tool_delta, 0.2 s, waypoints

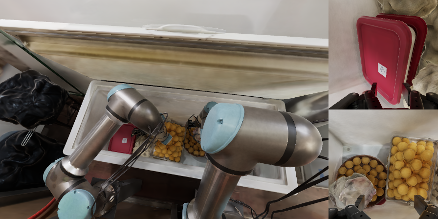R 143 986 251, -16 98 -8, -97 -15 17, 87. L -323 1183 254, -74 60 -30, 63 78 1, 50. Camera 1456, -6 92 38, 100 7 0

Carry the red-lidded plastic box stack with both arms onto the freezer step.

R500500500500500500501 L500503505503500499499
